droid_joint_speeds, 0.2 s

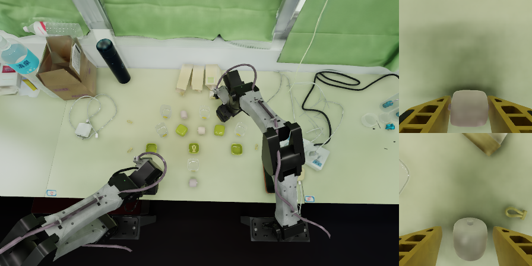R joints 19 136 108 -52 -4 -18, 466 -134 21, 15 13 -98, 62 -79 -1, 53. L joints -43 74 30 -37 -7 -43, 161 188 21, 19 0 -98, 0 -100 0, 37. Camera 70 -26 903, 32 1 -95, 1 -100 -1

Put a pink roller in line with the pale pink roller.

[-0.01, -0.01, -0.01, 0.00, -0.01, -0.01, 0.45, 0.00, 0.00, 0.00, 0.00, 0.00, 0.00, 0.75]
